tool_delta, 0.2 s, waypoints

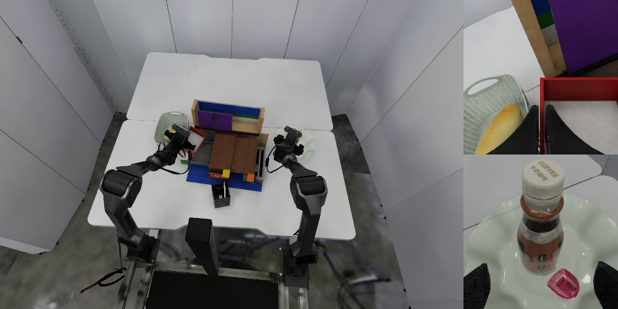R 313 941 652, 41 61 68, 86 0 -52, 80. L -188 888 658, 23 44 87, 88 30 -38, 3. Camera 1065, 2 85 52, 100 -3 0

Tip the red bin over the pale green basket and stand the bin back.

R500500500500500500501 L469530507496485452497
